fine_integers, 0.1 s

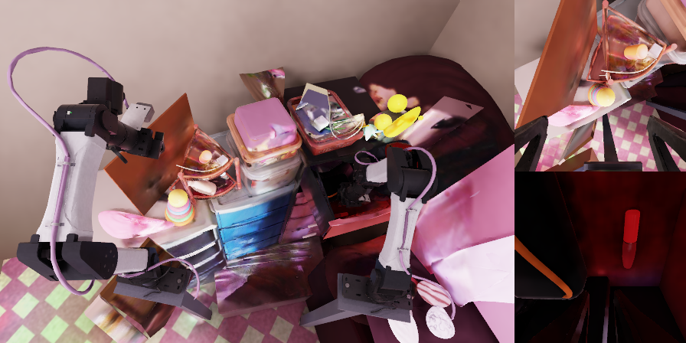R 367 -310 89, 7 23 -97, -98 -18 -11, 21. L 282 347 515, 46 -5 -89, -14 -99 -2, 90. Camera -149 28 1092, 54 1 -84, 6 -100 2
36720,-30973,8890,-22520,18490,1399,2123,28183,34714,51452,30285,-2145,7493,8960

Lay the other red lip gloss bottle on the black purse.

35955,-31322,6746,-23281,18390,1608,3586,28182,34715,51464,30284,-2143,7498,8960
